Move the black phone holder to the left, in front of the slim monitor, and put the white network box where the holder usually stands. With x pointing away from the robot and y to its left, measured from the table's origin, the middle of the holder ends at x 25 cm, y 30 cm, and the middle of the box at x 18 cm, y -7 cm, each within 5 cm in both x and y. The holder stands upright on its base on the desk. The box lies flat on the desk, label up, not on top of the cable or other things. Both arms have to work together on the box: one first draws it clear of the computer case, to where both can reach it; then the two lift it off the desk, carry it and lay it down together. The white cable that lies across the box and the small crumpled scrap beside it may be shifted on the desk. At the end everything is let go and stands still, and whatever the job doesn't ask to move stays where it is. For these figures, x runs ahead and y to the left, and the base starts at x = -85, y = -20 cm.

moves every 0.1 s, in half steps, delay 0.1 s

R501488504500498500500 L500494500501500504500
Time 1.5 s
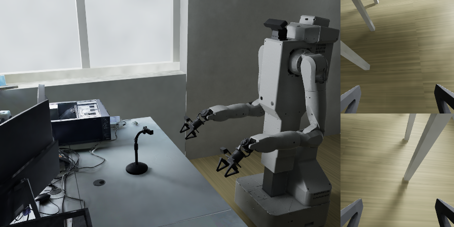C520 R520738792425562478463489592090e663706839 L567736657430562464468517593089e707706716 E500538

R504476506497496501500 L501482492497500508500
R505450515495492502500 L501470492498500512500
R506432524495490502500 L501462490498500516500
R505448527497494501500 L501468490499500515500
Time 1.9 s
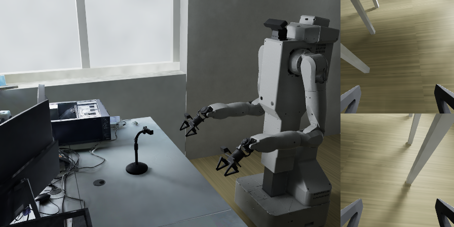C520 R520729793425560471458491590090e663705843 L567731656426557464467515593089e708706716 E500538

R506432532495490502500 L501460492500502519494
R514408531490484503500 L499444491499502525494
R516386540492482506500 L502432488497502531492
R507382551495484507500 L502430488499502533495
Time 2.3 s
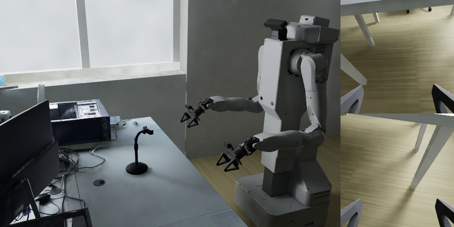C520 R522710801428556460449496586090e662703855 L566720655416541466466509594079e711706718 E500538

R511404536494486504500 L503444492499502525494
R512422526494488504500 L503456492500500519500
R512436519495488502500e487480555 L501458492498500518500
R511460510498492499500e489482549 L501470496499502515500
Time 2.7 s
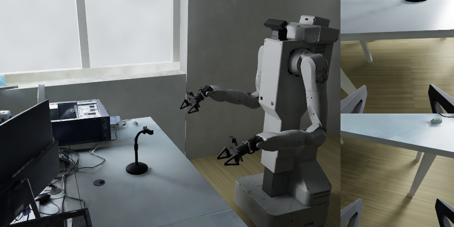C520 R523695806430552451442498582090e659700865 L565712654411530466466504594074e712706719 E500538

R507464515500494500500 L504476495499500510500
R506462513497494501500 L505478493499500510500
R507466511496494501500 L502476494499500510500
R507474511 L504480495499500508500
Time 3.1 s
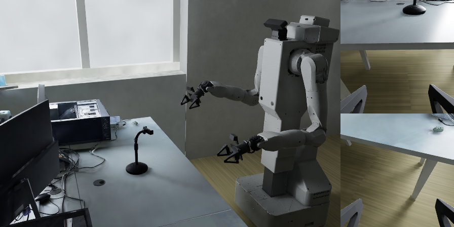C520 R524687809431551448439499579090e657696873 L565709653409524467466502594074e712706719 E500538

R506478508500496500500e494484534 L504482495498500506500
R508482503e493482536 L503484497498500506500
R504490508 L503488497
R504484506499498502500 L504484495500500506500
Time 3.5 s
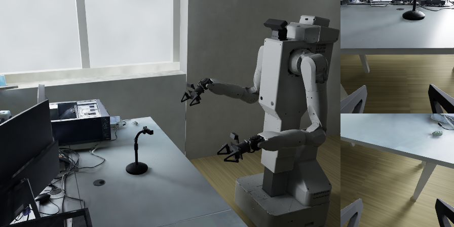C520 R524684811432551447438498578090e655694877 L565707653408522467466501594074e712706720 E500538

R507476505496496501500 L504480495499500508500
R508482501e496488524 L504484495498500506500
R501490504e496488522 L503490497
L503492497
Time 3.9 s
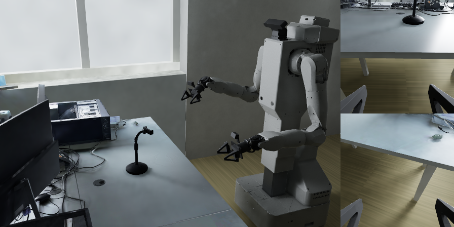C520 R524681811433549445436500577090e655693879 L565705653408520467466500594074e712706720 E500538

L503494497
R503500497 L503494497
R505500498 L503496497
R503500497 L503496499
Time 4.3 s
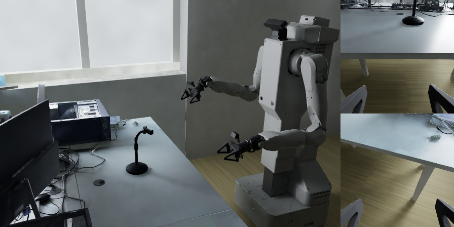C520 R524681812433550445436499577090e655692881 L565705653408519467466500594074e712706720 E500538

hold
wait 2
B505499501
B510498501
B515497500
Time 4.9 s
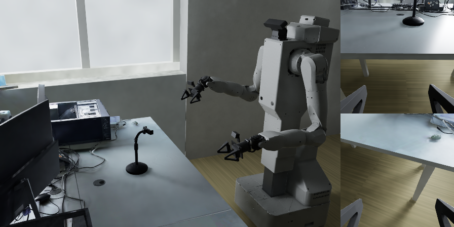C520 R524681811433549445436499577090e654692880 L565705652408519467466500594074e711706720 E500538

B518496500
B519495500
B519495500
B519495500
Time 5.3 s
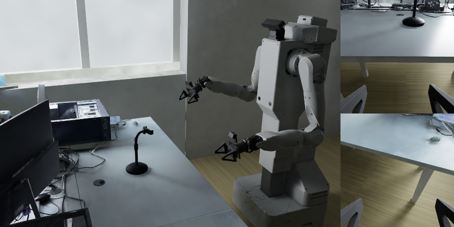C520 R520681810433549445436499577090e650692880 L560705651408519467466500594074e707706719 E500538

B519495500
B519495500
B519495500
B519495500
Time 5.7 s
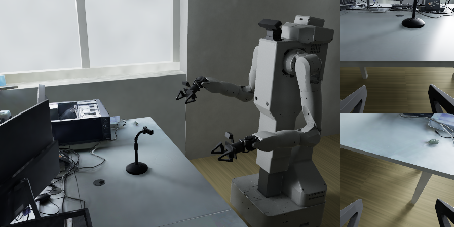C520 R515681810433549445436499577090e645692879 L555705651408519467466500594074e702706718 E500538

B519494500
B519494500
B519494500
B519495500
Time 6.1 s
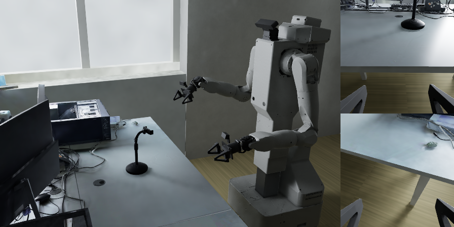C520 R510681809433549445436499577090e640692878 L550705650408519467466500594074e697706717 E500538

B519495500
B519495500
B519495500
B519495500
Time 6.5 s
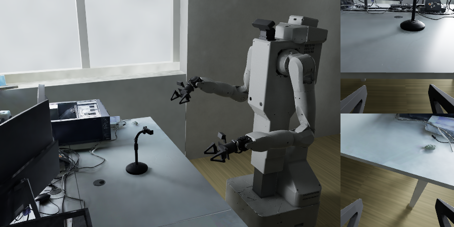C520 R505681808433549445436499577090e635692877 L545705649408519467466500594074e692706717 E500538

B519495501
B519495500
B519495500
B519494500
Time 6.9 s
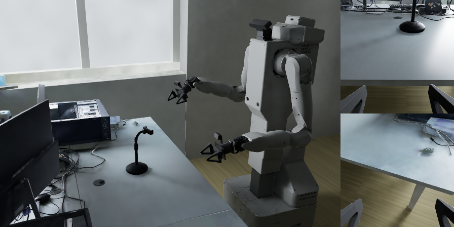C520 R500681807433549445436499577090e630692877 L540705649408519467466500594074e688706716 E500538

B519494500
B519494500
B519495500
B519495500
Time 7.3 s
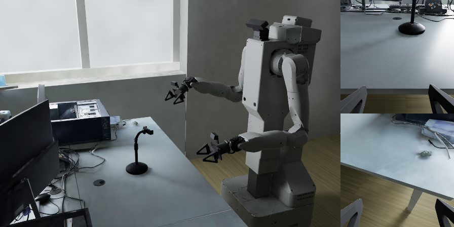C520 R495681807433549445436499577090e625692876 L535705648408519467466500594074e683706715 E500538

B519495500
B519495500
B519495500
B519495500
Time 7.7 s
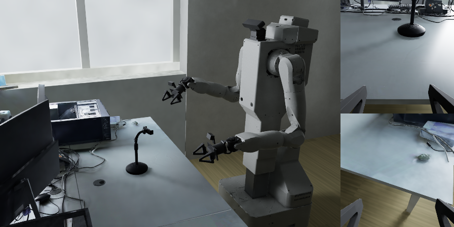C520 R490681806433549445436499577090e620692875 L531705647408519467466500594074e678706715 E500538

B519495500
B519495500
B519494500
B519494500
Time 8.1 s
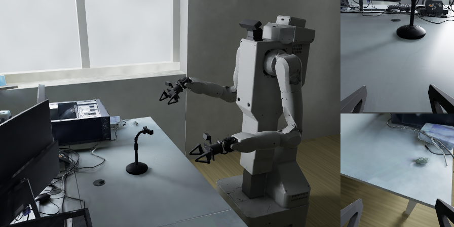C520 R485681805433549445436499577090e615692875 L526705646408519467466500594074e673706714 E500538

B519494500
B519495500
B519495500
B519495500
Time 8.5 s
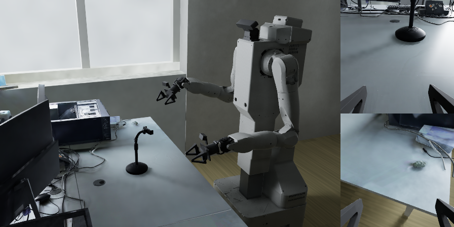C520 R480681805433549445436499577090e610692874 L521705646408519467466500594074e668706713 E500538

B519495500
B519495500
B519495500
B519495500
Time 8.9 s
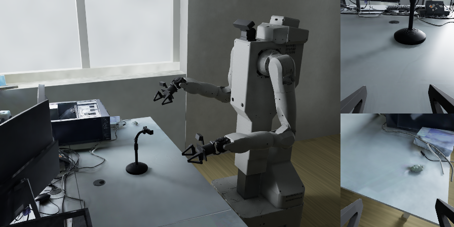C520 R475681804433549445436499577090e605692873 L516705645408519467466500594074e663706712 E500538

B519495500
B519495500
B519494500
B519494500
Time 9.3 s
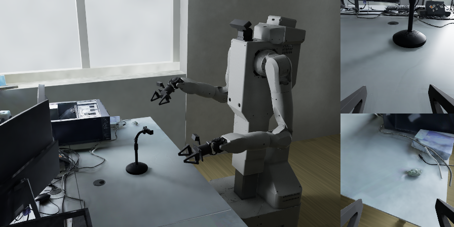C520 R469681803433549445436499577090e599692872 L510705644408519467466500594074e657706712 E500538

B519494500
B519495500
B519495500
B519495500
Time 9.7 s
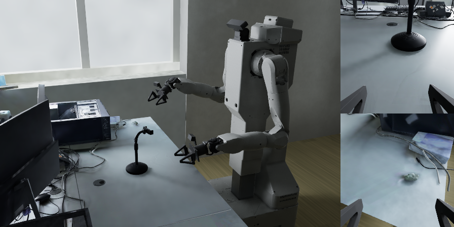C520 R465681802433549445436499577090e595692872 L506705644408519467466500594074e653706711 E500538

B519495500
B519495500
B519495500
B519495500
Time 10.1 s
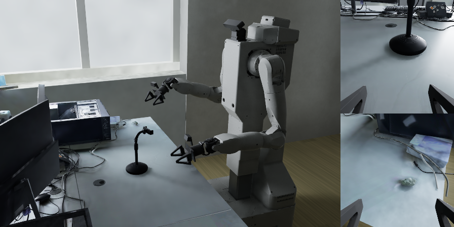C520 R459681802433549445436499577090e590692871 L500705643408519467466500594074e647706710 E500538

B519495500
B520494500
B520494500
B520494500
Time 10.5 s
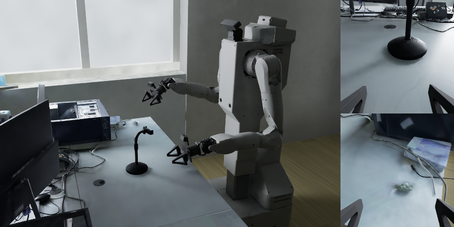C520 R455681801433549445436499577090e585692870 L496705642408519467466500594074e643706709 E500538

B519495500
B519495500
B519495500
B519495500
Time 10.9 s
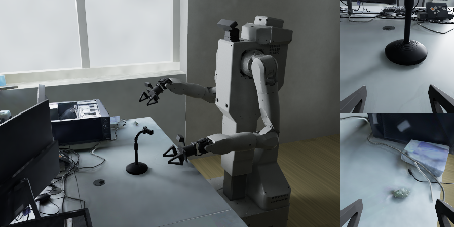C520 R450681800433549445436499577090e580692870 L491705641408519467466500594074e638706709 E500538

B519495500
B519495500
B519495500
B519494500
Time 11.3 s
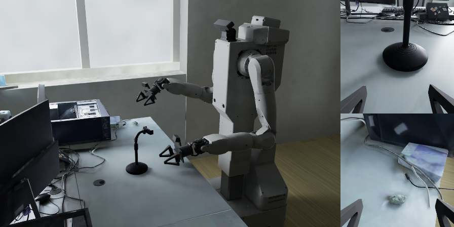C520 R445681799433549445436499577090e575692869 L486705641408519467466500594074e633706708 E500538

B519494500
B519494500
B519495500
B519495500
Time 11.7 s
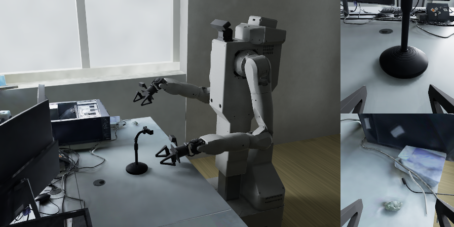C520 R440681799433549445436499577090e570692868 L481705640408519467466500594074e628706707 E500538

B519495500
B519495500
B519495500
B519495500
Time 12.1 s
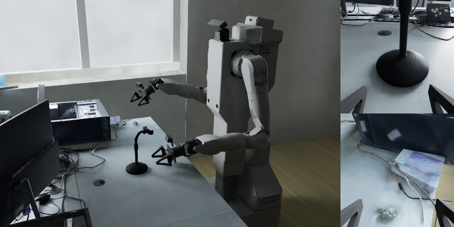C520 R434681798433549445436499577090e565692867 L475705639408519467466500594074e622706707 E500538

B519495500
B519495500
B514496500
B509496500
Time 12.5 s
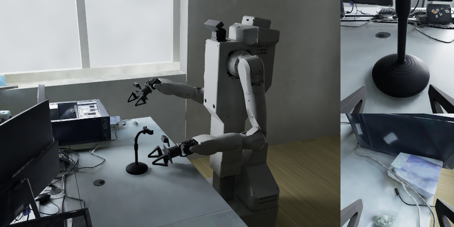C520 R430681797433549445436499577090e561692867 L471705639408519467466500594074e618706706 E500538

B505497500
hold
hold
hold
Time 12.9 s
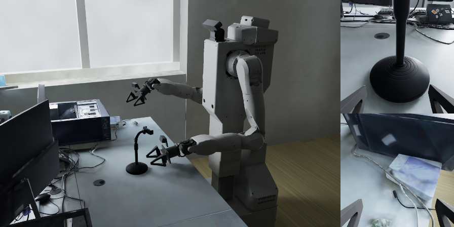C520 R429681797433549445436499577090e559692867 L470705639408519467466500594074e617706706 E500541

hold
E499561
E499561
E500523
hold
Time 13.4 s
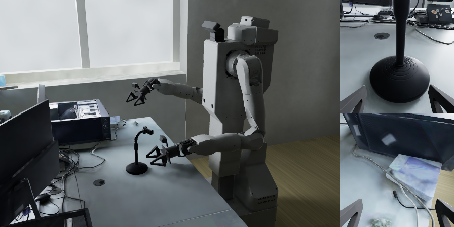C520 R429681797433549445436499577090e559692867 L470705639408519467466500594074e616706706 E500550

hold
L488500498500500500493
L475498493500500500493
L456494486499500502489
L446494485499500502492
